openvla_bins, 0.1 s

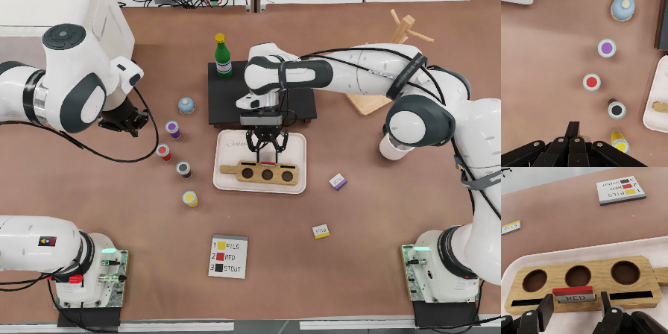R 56 -24 1077, 3 94 35, -99 -2 15, 58. L -311 -94 869, 2 35 93, 99 -14 4, 1. Camera 1037, -2 -35 -94

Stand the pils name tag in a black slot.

128 128 128 128 128 128 168 128 128 128 128 128 128 1
